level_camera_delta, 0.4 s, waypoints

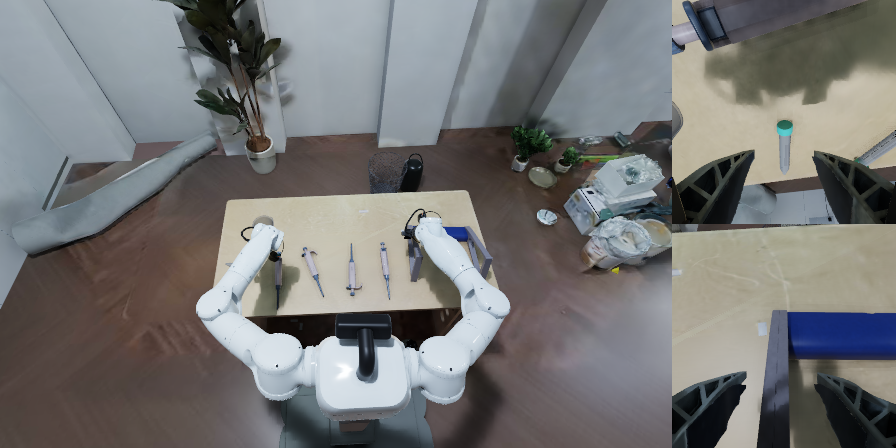R 318 1274 777, 1 87 49, 100 1 -4, 56. L -359 1293 672, -40 91 9, -21 0 -98, 48. Camera 1381, -1 83 55, 100 1 0

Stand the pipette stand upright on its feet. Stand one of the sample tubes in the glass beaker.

R497540530500500500499 L470566505500499500494
